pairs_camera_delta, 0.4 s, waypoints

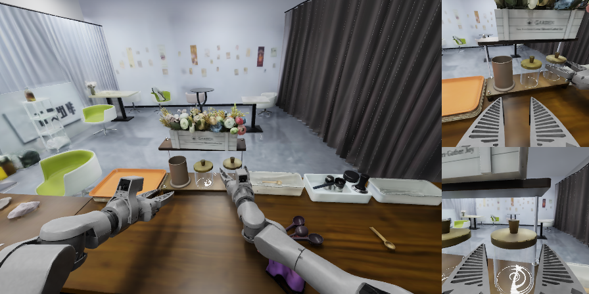R 58 108 857, -13 -40 91, 99 -8 10, 110. L -209 172 655, 24 -1 97, 97 10 -24, 52. Base. Camera 609, -2 -89 -46

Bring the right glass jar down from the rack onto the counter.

R: position x=-1 y=-6 z=+15 rotation rx=+0.0 ry=+0.2 rz=+0.1 grip=+1 | L: position x=+0 y=+0 z=+0 rotation rx=+0.0 ry=-0.1 rz=+0.0 grip=+1 | base forward=+0 left=+0 turn_left=+0.0
